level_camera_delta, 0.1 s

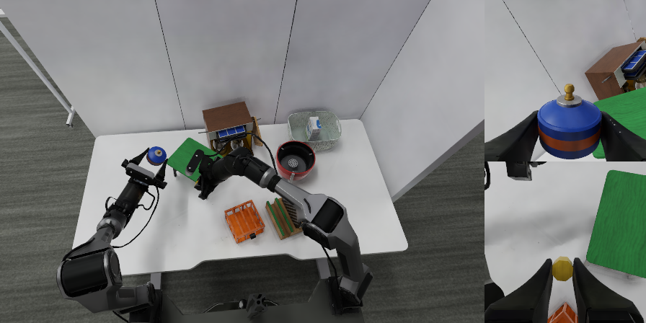R -132 822 405, -58 81 11, 29 8 95, 19. L -273 787 481, 32 9 94, 81 48 -32, 58. Camera 1035, 0 86 51, 100 0 0

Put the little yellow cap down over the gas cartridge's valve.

R508452505501497511493 L525508486496503501460
